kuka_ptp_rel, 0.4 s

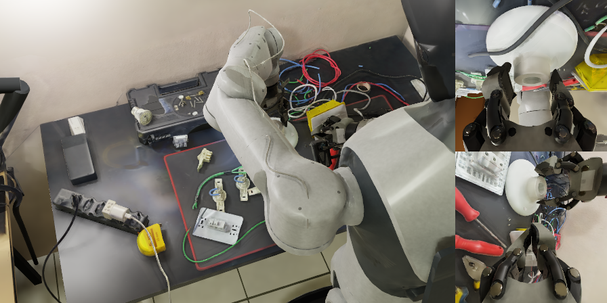R joints -35 -48 1 -129 -93 -5 63, 348 8 104, 66 45 -60, 65 6 76, 0. L joints -3 -83 25 -44 -39 36 -80, 437 89 49, -38 -8 -92, 13 -99 3, 55. Camera -300 470 1119, 54 -18 -82, -32 -95 0

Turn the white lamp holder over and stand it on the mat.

R: GRIP(0.4)
L: PTP_REL {A1 -1.30, A2 -0.39, A3 4.70, A4 -0.29, A5 -5.69, A6 -1.25, A7 2.63}
L: GRIP(14.3)
